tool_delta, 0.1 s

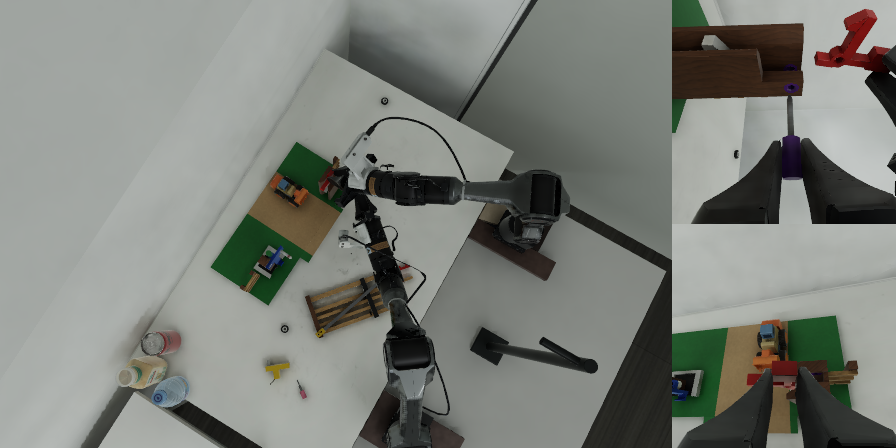R 1 1236 317, -67 68 29, 55 21 81, 15. L 57 1313 299, -33 0 95, 1 -100 1, 12. Camera 1440, 0 99 17, 100 0 0

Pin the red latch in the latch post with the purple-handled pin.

R500500500500500500485 L504501501500500500488
